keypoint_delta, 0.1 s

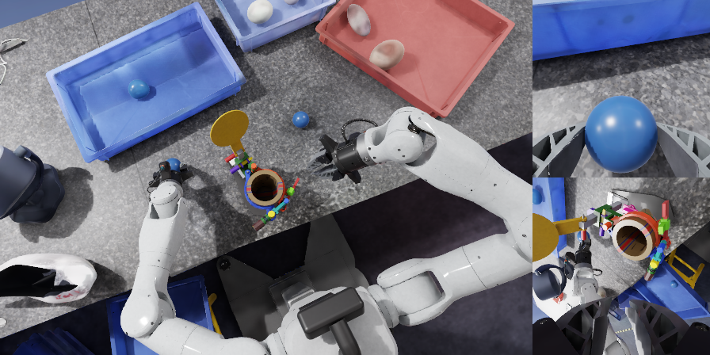R 120 846 229, -65 75 -9, 64 48 -60, 19. L -333 1199 340, -18 72 67, 97 -1 26, 56. Camera 1257, 0 97 24, 100 0 0

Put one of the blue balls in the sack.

R500500500503502498497498503 L499494502461498492539498513
